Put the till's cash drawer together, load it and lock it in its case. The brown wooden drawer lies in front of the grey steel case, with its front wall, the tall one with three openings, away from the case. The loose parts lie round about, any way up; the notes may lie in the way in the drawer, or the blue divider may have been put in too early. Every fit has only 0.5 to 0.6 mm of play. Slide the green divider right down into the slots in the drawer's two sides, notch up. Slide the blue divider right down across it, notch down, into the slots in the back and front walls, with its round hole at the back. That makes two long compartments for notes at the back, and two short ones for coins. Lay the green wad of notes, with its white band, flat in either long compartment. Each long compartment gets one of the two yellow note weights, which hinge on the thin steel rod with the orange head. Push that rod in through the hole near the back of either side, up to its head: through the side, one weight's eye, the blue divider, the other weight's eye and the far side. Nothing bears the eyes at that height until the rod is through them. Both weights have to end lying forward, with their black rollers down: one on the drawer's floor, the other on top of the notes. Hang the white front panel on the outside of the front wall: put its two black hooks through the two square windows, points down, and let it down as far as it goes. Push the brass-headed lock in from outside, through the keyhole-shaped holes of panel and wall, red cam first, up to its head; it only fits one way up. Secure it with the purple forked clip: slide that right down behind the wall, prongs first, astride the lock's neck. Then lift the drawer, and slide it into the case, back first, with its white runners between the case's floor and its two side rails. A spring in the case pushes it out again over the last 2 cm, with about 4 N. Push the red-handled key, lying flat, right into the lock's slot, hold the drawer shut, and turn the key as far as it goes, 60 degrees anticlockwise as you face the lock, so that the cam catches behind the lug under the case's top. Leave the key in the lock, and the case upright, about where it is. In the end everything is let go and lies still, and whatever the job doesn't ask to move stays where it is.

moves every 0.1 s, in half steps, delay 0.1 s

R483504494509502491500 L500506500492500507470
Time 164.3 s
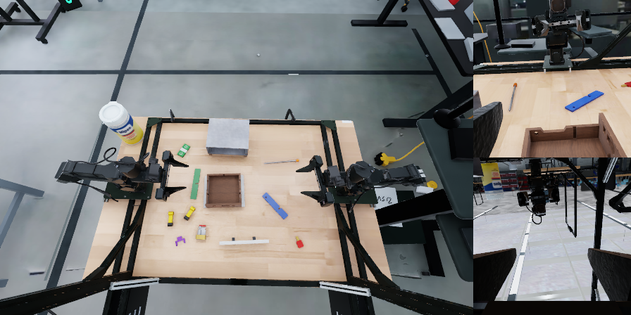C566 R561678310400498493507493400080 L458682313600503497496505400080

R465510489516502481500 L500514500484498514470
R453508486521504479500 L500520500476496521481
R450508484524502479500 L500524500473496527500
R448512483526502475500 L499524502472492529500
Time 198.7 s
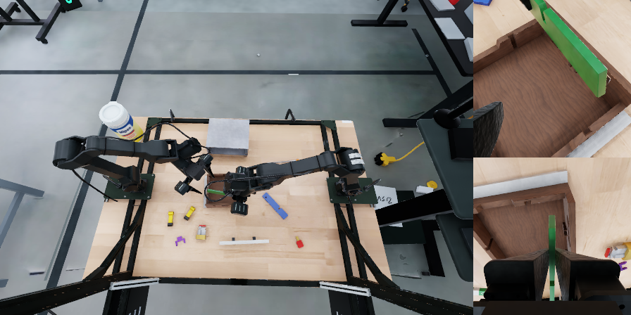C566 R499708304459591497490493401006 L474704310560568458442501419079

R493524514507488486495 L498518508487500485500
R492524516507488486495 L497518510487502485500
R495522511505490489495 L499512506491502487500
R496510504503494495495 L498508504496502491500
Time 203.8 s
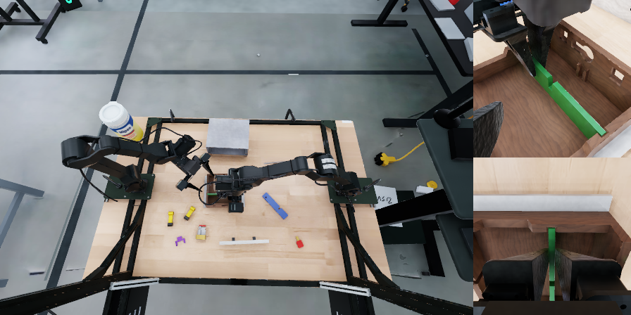C566 R496726309478597501502501400011 L474709313571550450443498418079

R510452498 L504492491486480524500
R513430500 L504490491485478526500
R515428501 L502492492485476526500
R512452499 L503494495492486516500
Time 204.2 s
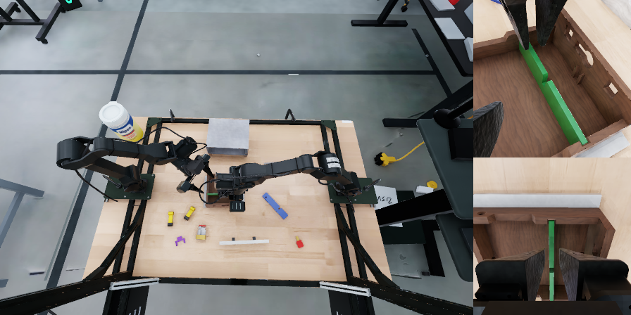C566 R499715309478598501503501400015 L474707311567559455459478411079

R527462491496506498535 L503494495491486513500
R543456486496512496535 L503492495490482515500
R536460487496510498523 L501494494491482513500
R546482485496518496505 L501494494492482516500
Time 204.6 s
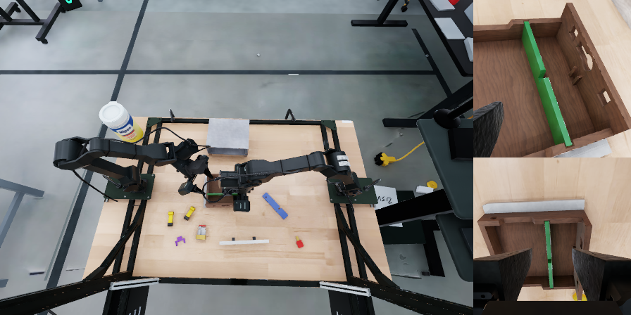C566 R504708307479598500498500400047 L475707310566562458471470409079

R560500479491530491500 L504492493490478520500
R571500475490538488500 L505490489487472522500
R571498475492536489500 L504490491486470520500
R571500475494534490500 L504490491488468519500
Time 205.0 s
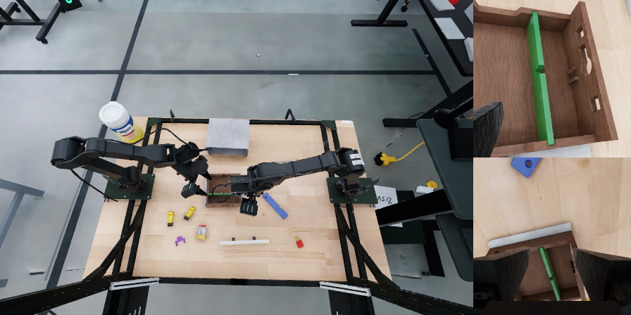C566 R518707302486599499474495403049 L475705308563569465493460409079

R571502475494536490500 L503490490488468519500
R571500475495536488500 L503490490488468519500
R571500475496536489500 L504490491487466516500
R572498476496538489500 L504488491488466514500
